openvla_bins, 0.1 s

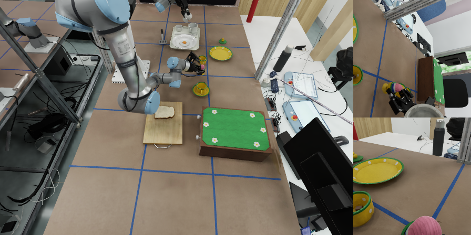R 190 -365 1375, 73 -4 69, 49 73 -48, 52. L 84 -732 1305, 40 91 -9, 1 -10 -99, 53. Camera 1003, 0 -57 -82

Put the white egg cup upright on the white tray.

128 130 131 128 128 128 37 129 121 142 149 147 121 37
